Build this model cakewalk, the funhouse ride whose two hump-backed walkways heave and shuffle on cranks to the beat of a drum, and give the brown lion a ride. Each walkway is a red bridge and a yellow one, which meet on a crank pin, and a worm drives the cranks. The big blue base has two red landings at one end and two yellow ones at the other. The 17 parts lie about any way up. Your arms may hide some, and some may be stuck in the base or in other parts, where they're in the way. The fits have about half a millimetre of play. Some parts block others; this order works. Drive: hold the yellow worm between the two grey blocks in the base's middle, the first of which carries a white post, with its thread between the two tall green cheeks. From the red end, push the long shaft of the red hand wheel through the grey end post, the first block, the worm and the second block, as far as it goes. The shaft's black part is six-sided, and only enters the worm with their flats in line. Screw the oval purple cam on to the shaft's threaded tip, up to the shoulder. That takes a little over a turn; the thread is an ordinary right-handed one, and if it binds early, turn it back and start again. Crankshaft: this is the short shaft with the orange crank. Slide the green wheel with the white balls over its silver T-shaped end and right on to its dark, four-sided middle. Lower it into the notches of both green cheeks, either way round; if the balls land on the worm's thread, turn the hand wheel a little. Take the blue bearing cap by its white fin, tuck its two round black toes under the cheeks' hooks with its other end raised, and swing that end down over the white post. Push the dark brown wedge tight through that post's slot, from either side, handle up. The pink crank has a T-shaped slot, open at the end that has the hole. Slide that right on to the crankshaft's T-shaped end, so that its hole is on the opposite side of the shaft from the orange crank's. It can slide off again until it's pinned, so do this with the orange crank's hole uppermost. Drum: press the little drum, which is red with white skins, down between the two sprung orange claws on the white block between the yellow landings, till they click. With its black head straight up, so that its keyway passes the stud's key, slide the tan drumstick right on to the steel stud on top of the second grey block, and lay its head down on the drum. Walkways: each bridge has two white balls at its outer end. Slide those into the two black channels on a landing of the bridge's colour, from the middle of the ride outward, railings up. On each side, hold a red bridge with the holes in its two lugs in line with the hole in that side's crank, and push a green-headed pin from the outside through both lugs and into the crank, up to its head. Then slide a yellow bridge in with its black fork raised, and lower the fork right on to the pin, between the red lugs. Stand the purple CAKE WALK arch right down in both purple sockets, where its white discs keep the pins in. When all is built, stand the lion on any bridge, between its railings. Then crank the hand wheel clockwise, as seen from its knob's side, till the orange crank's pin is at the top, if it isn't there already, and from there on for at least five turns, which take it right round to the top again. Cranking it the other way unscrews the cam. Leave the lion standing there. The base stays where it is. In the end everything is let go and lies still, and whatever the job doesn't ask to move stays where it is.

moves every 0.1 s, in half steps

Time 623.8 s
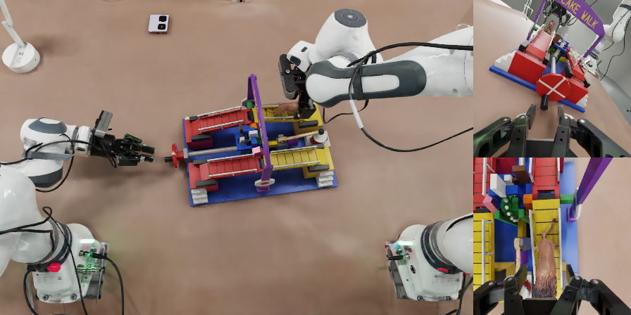C569 R543726376482598493486504599066e618596303 L433745345593535492512448415038e306637307

L497498507
hold
hold
hold
hold
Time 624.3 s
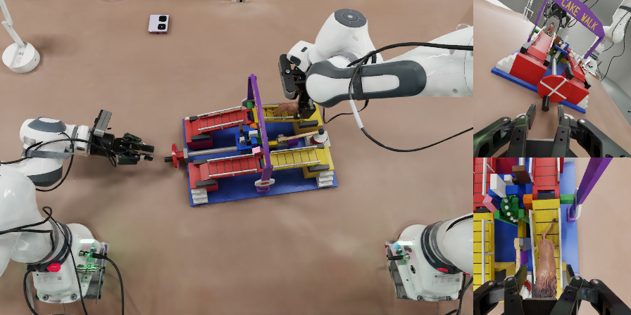C569 R543726376482598493486504599066e619596303 L433744346593535492512448415038e306636307

R502482500 L511512496
R506464501 L524524496
R511434504 L533534494
R517408505 L540540497
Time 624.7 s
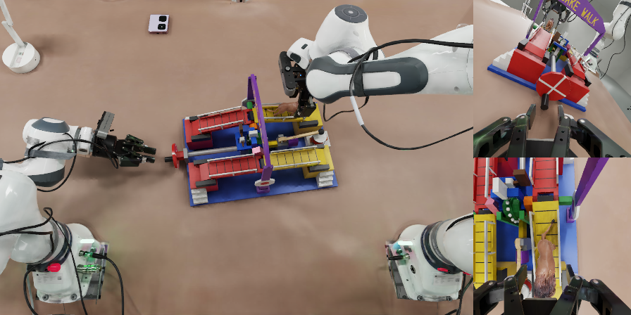C569 R543723377482598492486506599066e619596302 L434747344593537491512449415038e307637310

R518414501 L537532503
R524406498 L542524506
R527406493 L542520506499496494500
R525424491 L534514508499494494500e488562523
